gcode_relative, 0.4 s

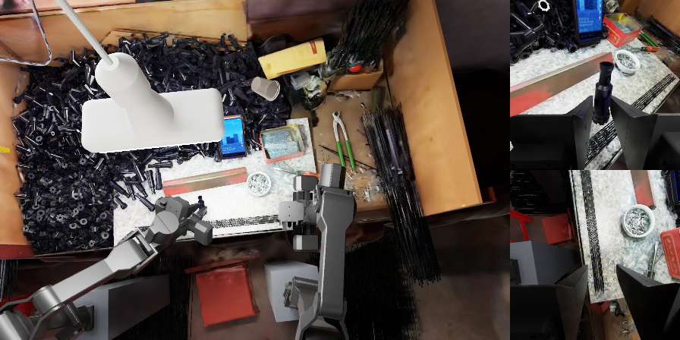R 219 -315 130, 10 31 -94, 99 -13 6, 34. L 271 -58 78, 51 -59 -62, -55 -78 29, 17. Camera 133 -200 1006, 24 -3 -97, -11 -99 0

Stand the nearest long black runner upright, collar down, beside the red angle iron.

T1 G91 G1 X0.0 Y0.0 Z0.0 A0.0 B0.0 C0.0 S35.6
T2 G91 G1 X14.4 Y-43.2 Z-18.5 A-1.3 B-22.7 C-6.8 S11.4
